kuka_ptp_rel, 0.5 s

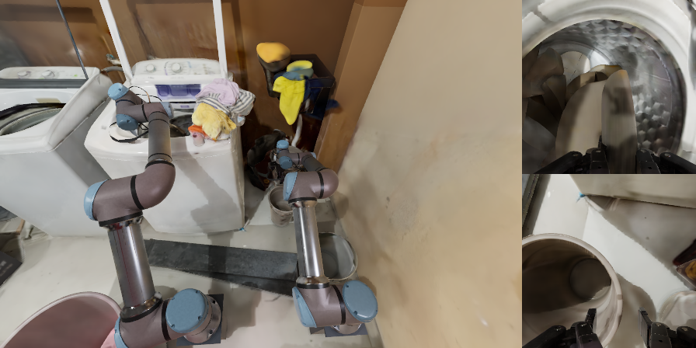R joints 91 -23 50 -111 -91 82, 812 -135 343, -10 -2 -100, 98 17 -10, 49. L joints 104 -42 33 -102 -112 130, 848 530 783, 42 -29 -86, 76 -41 51, 26. Camera -122 58 1420, 68 -4 -73, -5 -100 1

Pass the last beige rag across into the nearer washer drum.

R: GRIP(50.4)
L: PTP_REL {A1 0.01, A2 0.00, A3 -0.08, A4 0.03, A5 -0.02, A6 -0.06}
L: GRIP(0.4)
